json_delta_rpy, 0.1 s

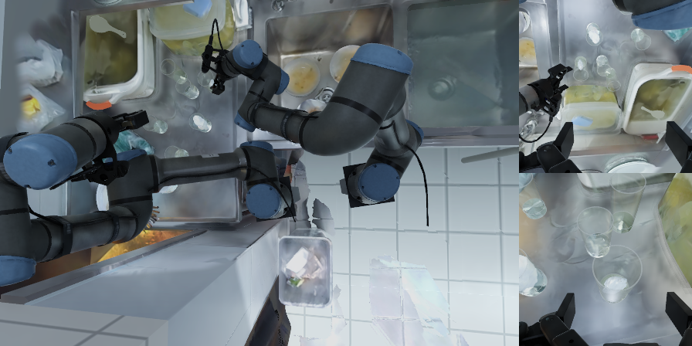R 488 302 532, 22 60 -77, 94 -34 0, 88. L 253 413 955, 45 12 -88, 0 99 14, 88. Camera 13 -7 1575, 8 19 -98, -16 -97 -20

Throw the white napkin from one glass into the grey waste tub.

{"right": {"position": {"x": 5.9, "y": 15.4, "z": -21.7}}}
